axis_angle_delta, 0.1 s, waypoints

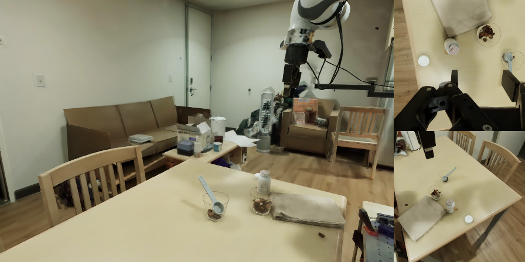R 419 -143 394, 5 19 -98, 5 98 19, 58. Camera 226 758 471, 53 -81 -24, -84 -55 0

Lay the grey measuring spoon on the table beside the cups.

position: 1.3 2.7 -1.6; rotation: -0.29 -0.76 -0.58 3.4; gripper: 4.4
